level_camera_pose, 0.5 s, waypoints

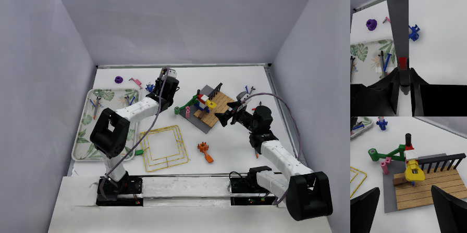R 224 769 484, -64 15 75, 76 0 65, 82. L -96 797 614, -26 44 86, 90 44 4, 14. Camera 959, 0 87 50, 100 0 0
R556692371436515575576500565082 L476699403474544586590544504014

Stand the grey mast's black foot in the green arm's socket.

R556692371436515575576500565083 L491688402470513594592530525000
